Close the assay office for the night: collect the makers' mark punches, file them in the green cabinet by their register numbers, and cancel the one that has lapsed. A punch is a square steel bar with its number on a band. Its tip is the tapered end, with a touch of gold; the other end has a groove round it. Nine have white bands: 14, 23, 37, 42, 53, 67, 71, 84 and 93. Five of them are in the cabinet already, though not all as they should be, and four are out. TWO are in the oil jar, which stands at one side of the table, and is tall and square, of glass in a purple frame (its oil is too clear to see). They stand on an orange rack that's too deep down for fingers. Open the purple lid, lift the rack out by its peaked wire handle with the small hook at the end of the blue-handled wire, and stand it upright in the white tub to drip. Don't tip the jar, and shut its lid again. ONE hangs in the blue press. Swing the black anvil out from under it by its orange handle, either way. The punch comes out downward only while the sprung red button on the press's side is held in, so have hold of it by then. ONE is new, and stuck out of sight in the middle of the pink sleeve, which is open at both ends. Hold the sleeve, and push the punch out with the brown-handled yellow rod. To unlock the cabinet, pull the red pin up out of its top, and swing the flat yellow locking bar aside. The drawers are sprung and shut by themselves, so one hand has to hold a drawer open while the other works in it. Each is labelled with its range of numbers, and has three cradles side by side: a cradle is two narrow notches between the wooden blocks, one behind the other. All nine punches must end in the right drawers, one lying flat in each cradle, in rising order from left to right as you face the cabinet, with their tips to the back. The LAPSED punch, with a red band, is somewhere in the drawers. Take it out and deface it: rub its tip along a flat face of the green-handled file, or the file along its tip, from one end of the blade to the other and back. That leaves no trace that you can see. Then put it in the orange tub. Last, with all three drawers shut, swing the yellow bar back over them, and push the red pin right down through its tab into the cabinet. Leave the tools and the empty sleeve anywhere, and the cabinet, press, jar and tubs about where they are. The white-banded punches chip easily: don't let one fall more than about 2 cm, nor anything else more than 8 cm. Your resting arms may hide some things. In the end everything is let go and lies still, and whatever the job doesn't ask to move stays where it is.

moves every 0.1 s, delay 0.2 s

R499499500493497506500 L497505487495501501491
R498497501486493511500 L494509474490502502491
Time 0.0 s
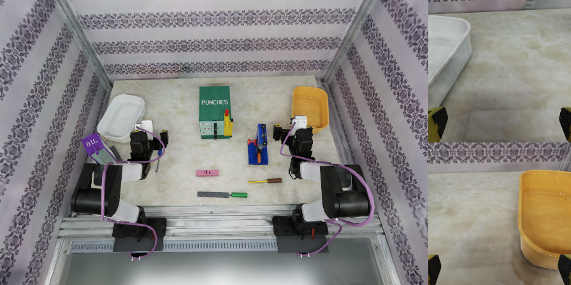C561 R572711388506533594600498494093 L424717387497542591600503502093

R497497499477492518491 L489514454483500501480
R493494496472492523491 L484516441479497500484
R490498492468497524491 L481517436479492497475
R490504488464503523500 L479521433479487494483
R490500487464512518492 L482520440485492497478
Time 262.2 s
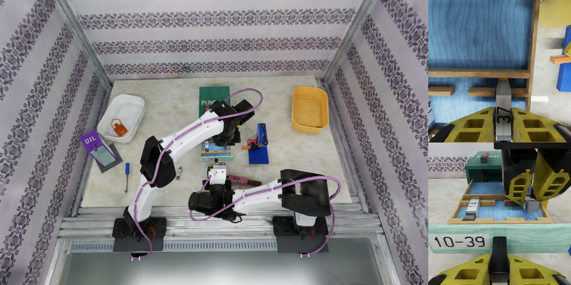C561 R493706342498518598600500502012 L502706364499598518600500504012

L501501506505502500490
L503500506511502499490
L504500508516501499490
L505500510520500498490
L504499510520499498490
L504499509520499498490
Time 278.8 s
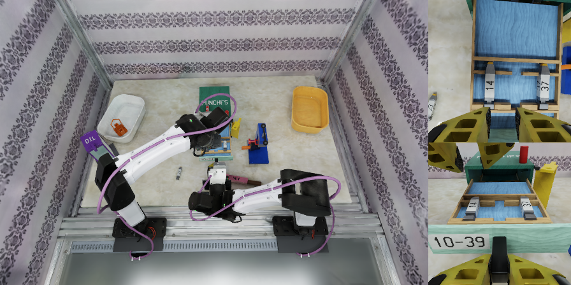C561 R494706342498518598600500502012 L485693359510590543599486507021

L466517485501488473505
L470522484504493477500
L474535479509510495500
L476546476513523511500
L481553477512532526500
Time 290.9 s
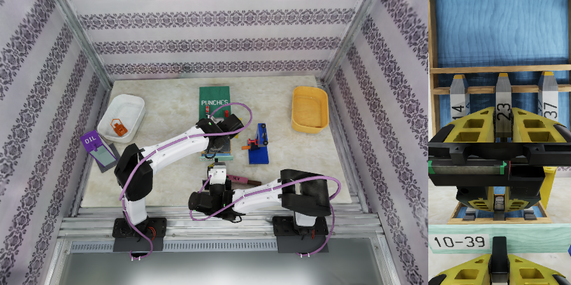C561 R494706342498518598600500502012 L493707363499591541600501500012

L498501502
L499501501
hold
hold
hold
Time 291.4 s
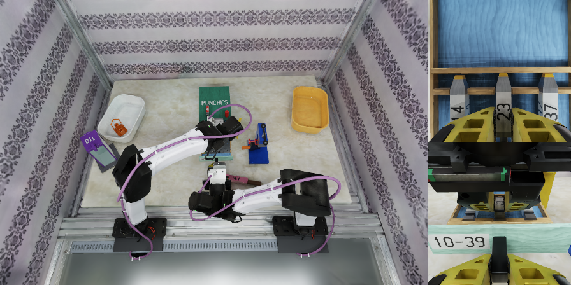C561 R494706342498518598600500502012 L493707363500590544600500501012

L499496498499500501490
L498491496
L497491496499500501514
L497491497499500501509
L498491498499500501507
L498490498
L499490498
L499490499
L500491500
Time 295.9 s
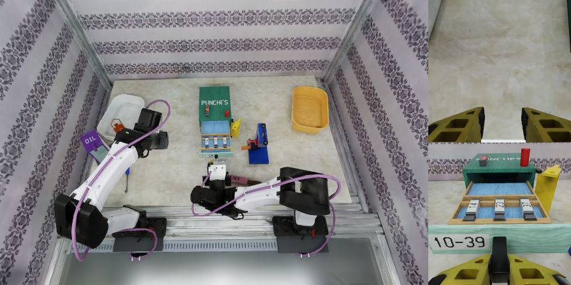C561 R493706348498517599600500502012 L438699365500586551600500500031

R483496559501492502490
R485499557501492501490
R487501548500493500490
R489504539499494499490
R490504531499495499490
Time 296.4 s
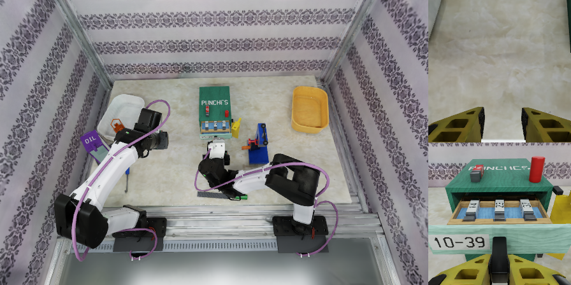C561 R493706369498517599600500502012 L438699365500586551600500500031

R492505527499495499490
R495502523499497500490
R498499520499499501490
R498500515
R498500512
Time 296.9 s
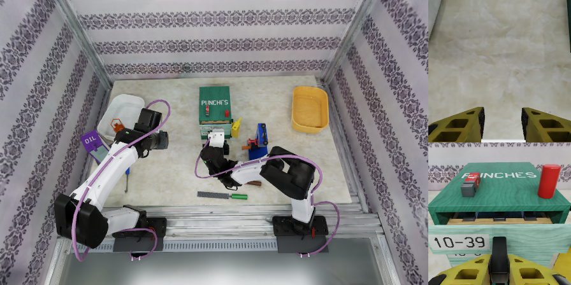C561 R493706379498517598600500502012 L438699365500586551600500500031

R498500510
R498500510
R498500510
R498500508
R498500504
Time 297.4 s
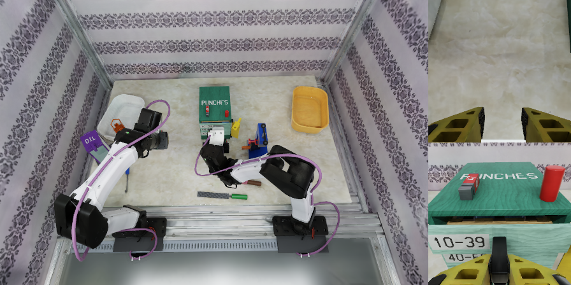C561 R493706380498518598600500502012 L438699365500586551600500500031

R498500502
hold
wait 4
R499500499500499500519
R499500499500499500519
R499500499500499500515
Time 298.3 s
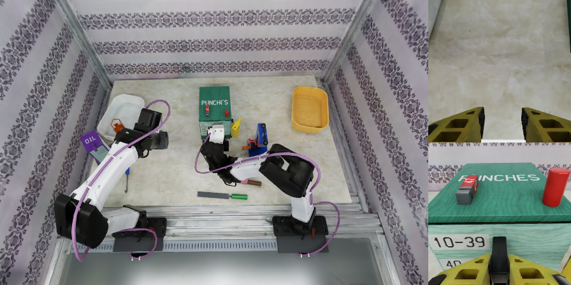C561 R493706382498518598600500502013 L438699365500586551600500500031

R498500499
hold
hold
R503500490500501498500
R508501480500503498500
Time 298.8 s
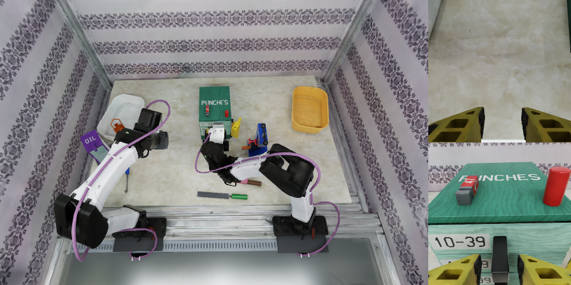C561 R493706382498518598600501502029 L438699365500586551600500500031

R510500472500504497500
R512497466500506496500
R511485470500511486500
R514478476499516476500
R513473485498518468500
R512470489497517463500
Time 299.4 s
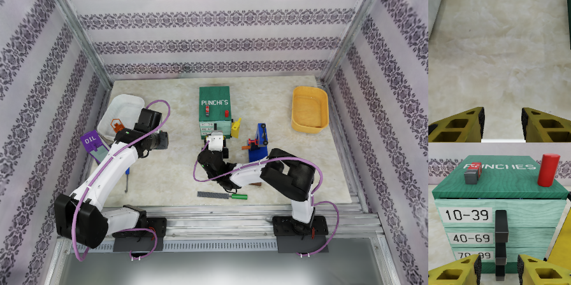C561 R492707374502519598600495499029 L438699365500586551600500500031

R505467500495509473500
R498467509492501483500
R495484514482495498500
R493497517472492510500
R496512518465493518500
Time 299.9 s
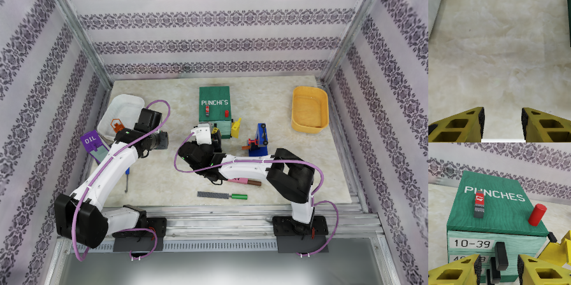C561 R488693375515521597597476491029 L438699365500586551600500500031

R497524516462494520500
R498519519476496514500
R497511523491498507500
R498510513
R497506506
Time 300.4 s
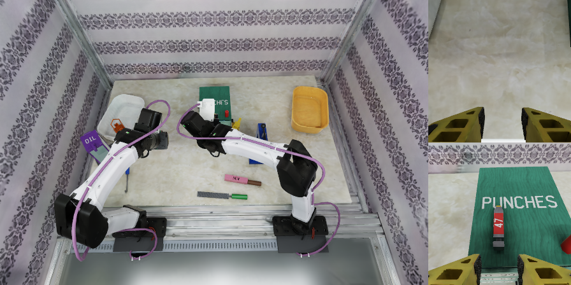C561 R485689387500549587600500500029 L438699365500586551600500500031

R497499502
R498496501
R499497501
R500497501
R500497501
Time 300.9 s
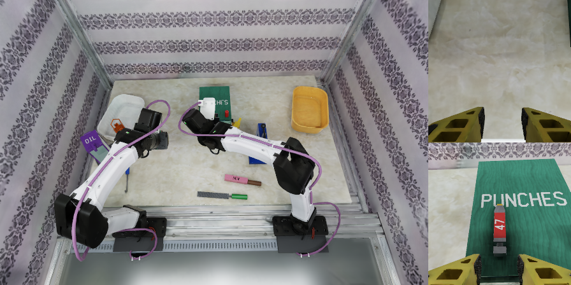C561 R485693390498551586600502501029 L438699365500586551600500500031

R500498501
hold
hold
hold
hold
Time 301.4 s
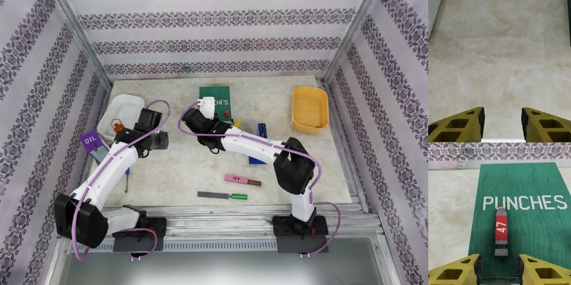C561 R484692390498551586600501502029 L438699365500586551600500500031

R501503507
R500506513
R500507516
R500506516
R500504513
R498503511
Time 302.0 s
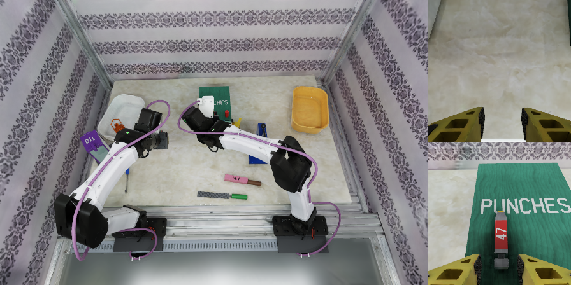C561 R484694393500551586600500501029 L438699365500586551600500500031

R498503510
R497504510
R498505509
R498505508500500502500
R498504506
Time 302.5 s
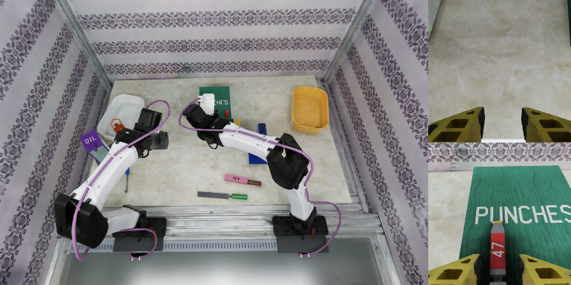C561 R485696398501550586600499500029 L438699365500586551600500500031

R498502503
R499500502
R499499502
hold
hold
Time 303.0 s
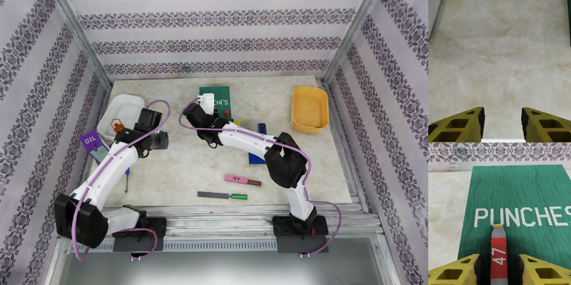C561 R485697399501550587600499500029 L438699365500586551600500500031

hold
hold
hold
hold
hold
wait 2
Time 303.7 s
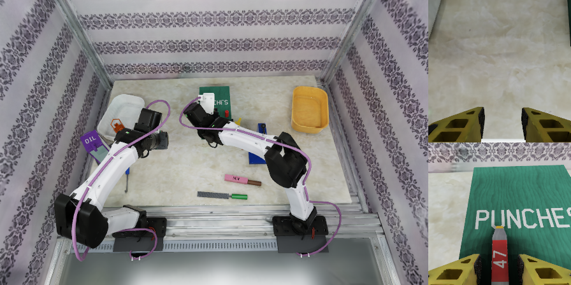C561 R484697399500550586600501500029 L438699365500586551600500500031

R500500500500500500470
R500500500500500500470
R500500499500500500489
R501500500500500499489
R501500500500500499489
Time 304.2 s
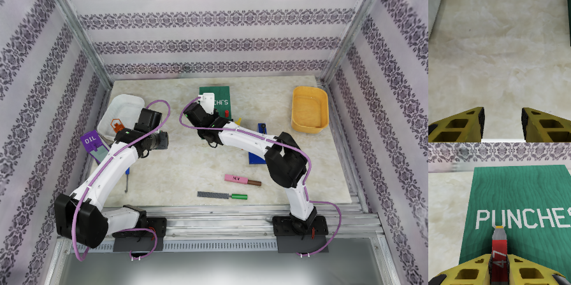C561 R484697399499551586600501500012 L438699365500586551600500500031

R502486496509501500490
R503471492518502501490
R506458490527503501490
R508443488532504502490
R512449480518495494490
R516457473502486487490
R525468458484479481490
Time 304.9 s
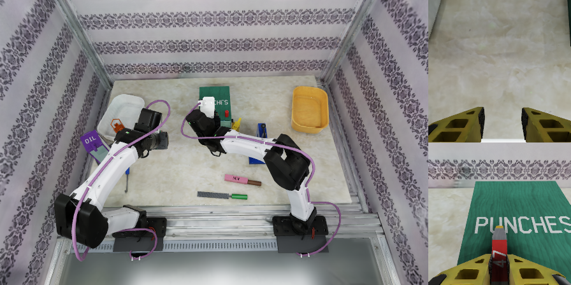C561 R485695398500535594600498501012 L438699365500586551600500500031

R529483446471473477490
R535499437462470477490
R540509433457470479490
R542505430457470484490
R543497425457471488490
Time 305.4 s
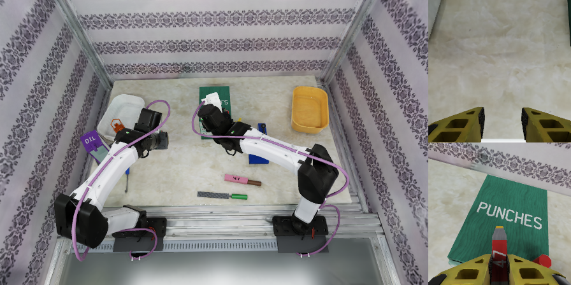C561 R492683385484553583595484528012 L438699365500586551600500500031

R541489424460472492490
R539484425462474496490
R525482452476482499490
R513481479489489502490
R505487489496493502490
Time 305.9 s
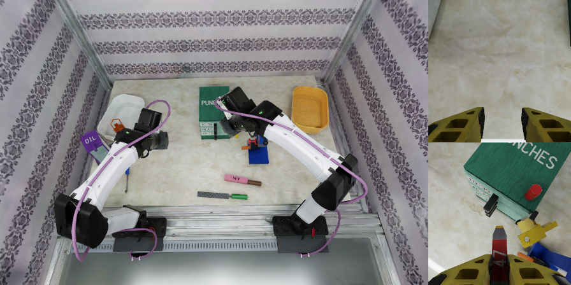C561 R506678368472584547581495558012 L438699365500586551600500500031

R502494491497495501490
R502500489496496500490
R502501489497496500490
R503501490497497500490
R503500491497498499490
